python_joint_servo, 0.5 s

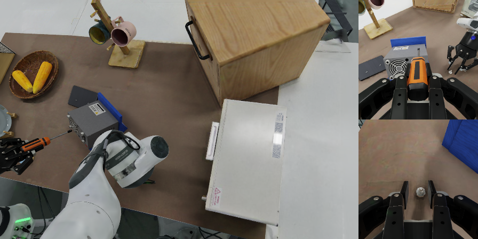R joints 16 -7 0 -155 66 128 -136, 334 -125 31, -14 69 -71, 98 20 1, 31. L joints -18 -41 -17 -145 140 199 -145, 323 56 274, 70 -49 -53, -61 -79 -7, 26. Camera 254 -572 924, 31 24 -92, 20 -96 -18
right.servo_j([0.282, -0.122, 0.003, -2.697, 1.150, 2.242, -2.379])
right.gripper.move(0.031)
left.servo_j([-0.317, -0.714, -0.302, -2.523, 2.442, 3.476, -2.530])
left.gripper.move(0.026)

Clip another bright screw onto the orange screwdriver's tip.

right.servo_j([0.285, -0.068, 0.008, -2.677, 1.169, 2.253, -2.418])
left.servo_j([-0.302, -0.724, -0.315, -2.532, 2.438, 3.478, -2.547])
left.gripper.move(0.000)
